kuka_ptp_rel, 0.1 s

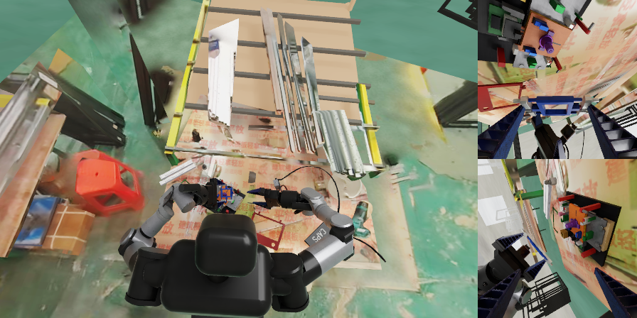R joints -53 -67 84 -79 -1 -48 61, 359 -116 164, 19 90 -39, -26 -34 -91, 103. L joints -23 34 -24 -119 49 71 -43, 373 33 173, 34 -53 -78, 93 8 35, 86. Camera 10 -49 1379, 42 1 -91, 5 -100 1

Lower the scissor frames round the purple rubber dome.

R: PTP_REL {A1 -2.20, A2 -1.81, A3 0.01, A4 1.08, A5 3.87, A6 -1.00, A7 -2.89}
R: GRIP(103.1)
L: PTP_REL {A1 -0.76, A2 -2.93, A3 0.21, A4 0.25, A5 -4.64, A6 1.84, A7 -7.21}
L: GRIP(73.4)
